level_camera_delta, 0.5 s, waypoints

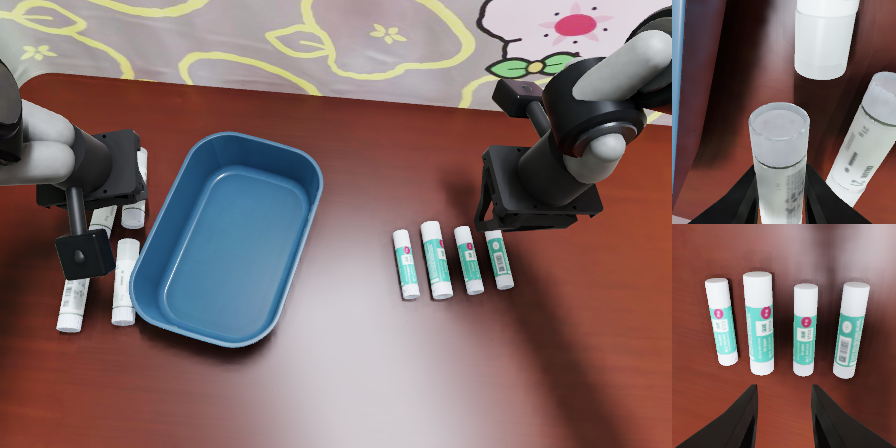R 189 494 231, -20 98 -3, 97 20 10, 28. L -207 549 284, 17 96 20, -98 19 -9, 23. Camera 601, 4 91 41, 100 -5 0

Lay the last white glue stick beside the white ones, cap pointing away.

R500501499500500500500 L502502501499499499493
